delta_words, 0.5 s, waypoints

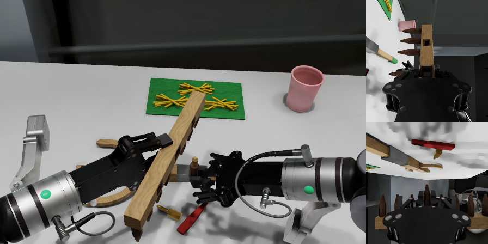R 48 483 366, -85 43 31, -35 -2 -94, 12. L -8 424 370, 83 0 56, 0 -100 1, 24. Camera 577, 3 71 71, 100 -5 0

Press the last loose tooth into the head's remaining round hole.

R left 7 up 2 away 4 tipaway 0 close 12 L right 0 close 24
